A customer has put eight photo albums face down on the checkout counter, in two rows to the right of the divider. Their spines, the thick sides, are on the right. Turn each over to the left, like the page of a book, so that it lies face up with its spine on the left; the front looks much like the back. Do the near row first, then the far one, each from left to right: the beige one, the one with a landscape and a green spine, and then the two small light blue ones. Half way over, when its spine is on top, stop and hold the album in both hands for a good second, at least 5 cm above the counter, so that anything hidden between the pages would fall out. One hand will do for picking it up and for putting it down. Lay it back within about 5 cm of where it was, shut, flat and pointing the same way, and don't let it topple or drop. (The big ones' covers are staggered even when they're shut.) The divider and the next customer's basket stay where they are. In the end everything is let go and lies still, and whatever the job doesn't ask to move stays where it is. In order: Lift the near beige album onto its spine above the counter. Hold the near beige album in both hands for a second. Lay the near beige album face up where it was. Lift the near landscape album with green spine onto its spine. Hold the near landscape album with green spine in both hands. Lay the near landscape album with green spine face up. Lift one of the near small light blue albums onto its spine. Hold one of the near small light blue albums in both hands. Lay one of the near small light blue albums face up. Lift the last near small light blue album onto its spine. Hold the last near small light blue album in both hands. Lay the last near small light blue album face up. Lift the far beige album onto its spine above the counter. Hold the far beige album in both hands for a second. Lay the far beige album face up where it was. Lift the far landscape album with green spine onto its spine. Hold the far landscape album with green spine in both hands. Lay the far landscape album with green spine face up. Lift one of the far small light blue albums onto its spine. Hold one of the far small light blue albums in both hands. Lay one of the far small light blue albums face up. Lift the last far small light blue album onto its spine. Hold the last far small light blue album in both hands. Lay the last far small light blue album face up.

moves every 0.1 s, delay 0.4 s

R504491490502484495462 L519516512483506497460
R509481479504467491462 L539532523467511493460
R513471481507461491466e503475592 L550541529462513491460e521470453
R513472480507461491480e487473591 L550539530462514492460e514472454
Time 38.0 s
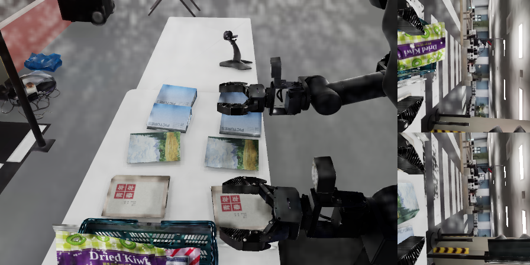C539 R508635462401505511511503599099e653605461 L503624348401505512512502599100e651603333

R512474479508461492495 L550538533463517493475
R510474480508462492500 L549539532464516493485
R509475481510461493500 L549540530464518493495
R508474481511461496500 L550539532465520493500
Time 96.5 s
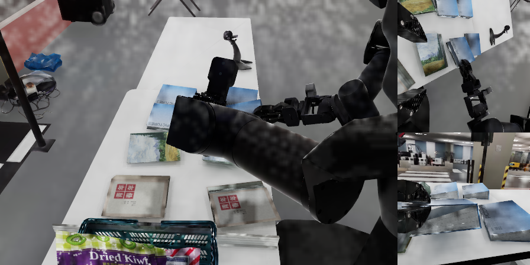C539 R548666483415537538542591505002e654597491 L520622410536560572589499455080e551558302

R497481491525482503498e499491514
R497481491525481504498e501488515
R499485492525480505498
R498487491523479506498
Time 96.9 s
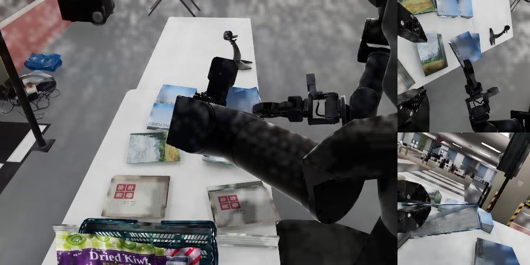C539 R547659479407523528534584542002e650596496 L520622410536560572589499455080e551558302

R498490488520478508498
R497490486518478509498
R497494484516477509498
R497496483514476510498
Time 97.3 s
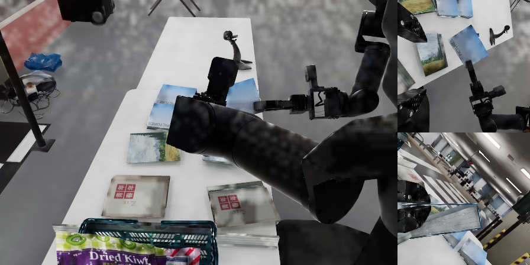C539 R546651474401510503508561579002e647592503 L520622410536560572589499455080e551558302

R497500482512476511498
R498502480511475511498
R497502481510475511498
R497502482509475511498
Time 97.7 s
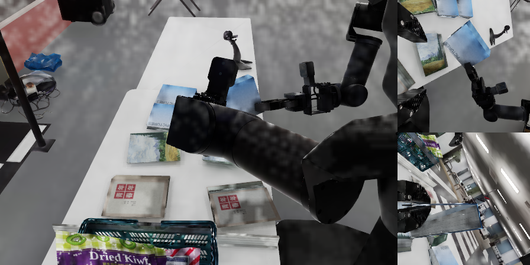C539 R545648467404499471473541587002e642590509 L520622410536560572589499455080e551558302

R496503482509476511498
R496503481509476511498
R496503480509475511498
R495503480509475511498
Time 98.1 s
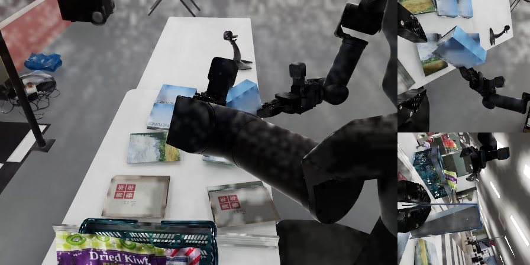C539 R546649458423492437437522574002e633593510 L520622410536560572589499455080e551558302

R494500489505486507498e483509491
R494498498501497503498e496504495
R498499502
hold
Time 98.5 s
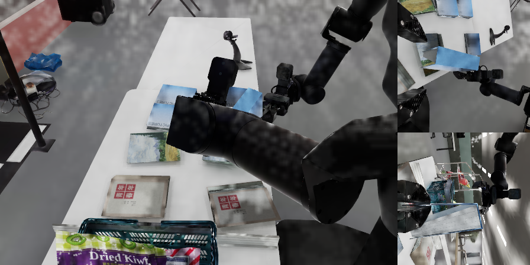C539 R546651449453492412412503547002e624597508 L520622410536560572589499455080e551558302

hold
hold
hold
hold
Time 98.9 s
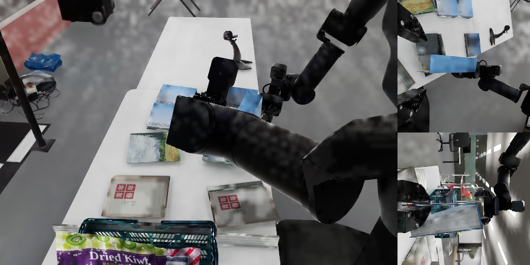C539 R545651448455492411411500545002e620598506 L520622410536560572589499455080e551559302

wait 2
L505509511
L510518522
L512519519
L511519517
L510521521
L511518518
L511518518
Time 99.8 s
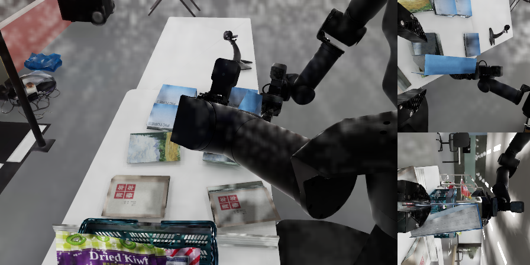C539 R545650448455492411411500545002e620598506 L523626416536559572589500455080e550561305

L510521522
L512518518
L506511507500500500460
L501506503500499500460
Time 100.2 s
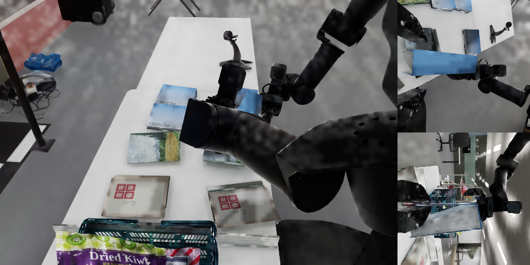C539 R545650448455492411411500545002e620598506 L527633424536560572589500455080e548565310

L501504503500500500460
L502503502500500500476
L504503501500500500484
L504503501500500500484
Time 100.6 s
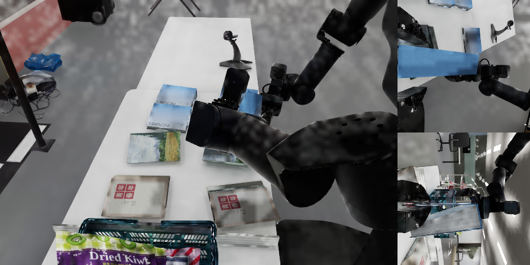C539 R545650448456492411410500545002e620598506 L530638429536559572589500455064e548568314

R499500501500500500514 L504502501499501499484
R500500502500500500507 L504502501
R504501509 L504501501
R507501518 L505501501
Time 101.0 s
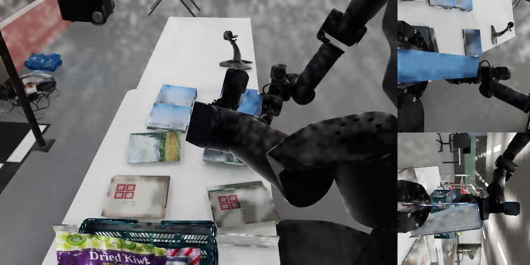C539 R545651448456492411410500544002e620598506 L529638430535559572590501456048e548568314

R507499522504501498540 L504501499
R506496521507501497540
R500483513510500495540
R494474505513500492540
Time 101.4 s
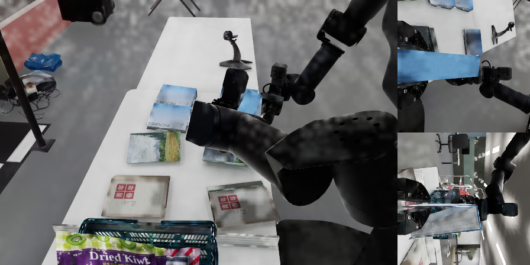C539 R546650451456490411410500544007e621596509 L530639430536560572589500455047e547568315

R496469502515498492530 L497499501501499501488
R498469499515497492519 L497499501501499501488
R496480489511497494508 L498500500500499500488
R494490481507498496500
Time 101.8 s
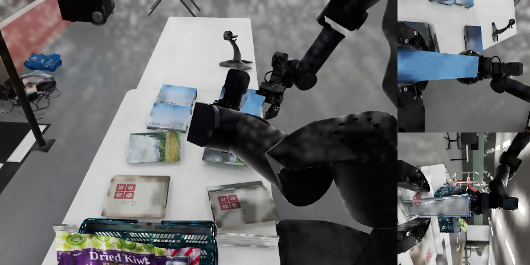C539 R544644457453506412412499547056e621582520 L531639430537560571589499454044e547568315

R496498484503499497500
R496501489
R496506489
R496505489
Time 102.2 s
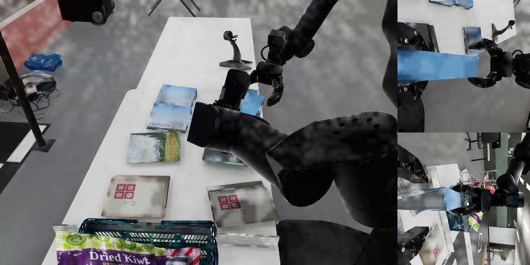C539 R541635454456524414411500546075e618561531 L530639430536560571589499455044e548568315

R497504492
R498504494
R498505494
R498504496
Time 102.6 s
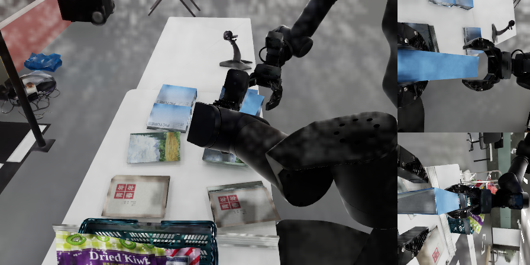C539 R539636449456525414411500545075e617562531 L530639430536560572589499455044e548568315

R499504497501500500460
R499504497501500500460
R500504497501499499460
R500503498501499499477
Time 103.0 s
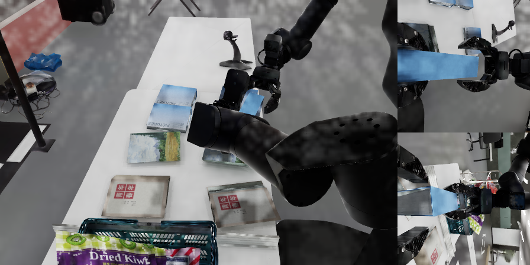C539 R538636447456525414411500545075e617564530 L530639430536560572590499455044e548568315

R500503500501500500488 L503499501
R500502500501500500488 L503499501
R500502500500500500488 L503499501
R501502500 L503499501
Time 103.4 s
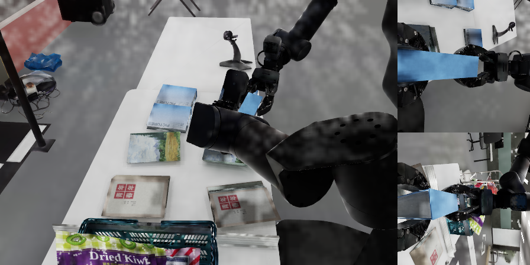C539 R537637445457525413411500545041e617565530 L529639429535560572590499456043e548568314

R501502501 L503499502
L503499502
L503499502
L503499502
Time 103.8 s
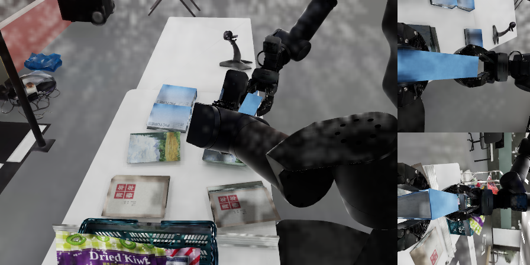C539 R537637445457525414411500545040e617565530 L529639429535560572590499456043e548568314

L503499501
L503499501
L502499501
L502499501
L502499501
L502499501
L502499501
L502499501
L502499501
L502499501
L502499501
L502499501
L502499501
L502499501
L502499501
L502499501501501500538
L502499501501501500538
L498502499499499501531
L494504496498498501514
L496502497
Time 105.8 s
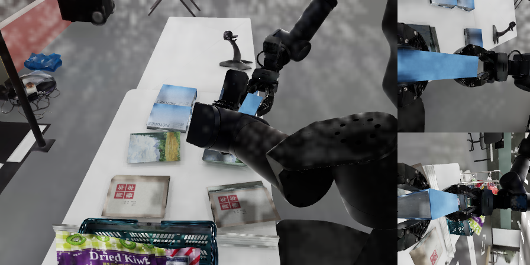C539 R537637445457525413410500545040e617565530 L531638430537559572589500455049e548568315

L497502498
L497502498
L498501499
hold
